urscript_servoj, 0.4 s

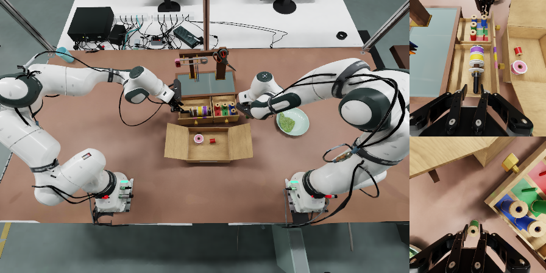R joints 13 18 18 -135 -11 152 -99, 428 -254 31, -1 0 -100, 65 76 -1, 34. L joints 43 54 -73 -132 60 150 16, 442 158 101, 3 -45 -89, -100 -7 0, 38. Camera -110 8 1027, 37 1 -93, 0 -100 -1
servoj([0.2316, 0.3222, 0.3076, -2.3618, -0.1888, 2.6539, -1.7299]) # right
rq_move(156) # right
servoj([0.7587, 0.9393, -1.2770, -2.3111, 1.0510, 2.6162, 0.2811]) # left
rq_move(144) # left

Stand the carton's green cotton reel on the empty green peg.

servoj([0.2192, 0.2809, 0.3247, -2.3657, -0.1626, 2.6209, -1.7479]) # right
rq_move(255) # right
rq_move(145) # left
